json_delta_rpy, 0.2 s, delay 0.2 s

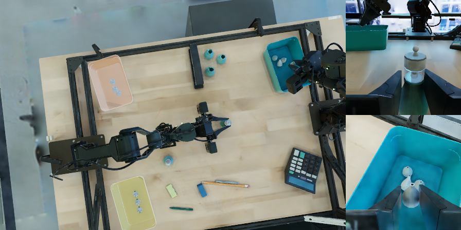R 206 -341 85, 58 32 -75, 49 -87 1, 18. L 33 -65 59, 6 -99 -11, -100 -6 -2, 21. Camera 34 131 1009, 6 -1 -100, -15 -99 0

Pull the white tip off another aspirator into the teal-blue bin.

{"right": {"position": {"x": 1.9, "y": 0.9, "z": -11.4}, "rotation": {"roll": -3.1, "pitch": 5.1, "yaw": -0.4}, "grip": 0.06}, "left": {"grip": 0.07}}
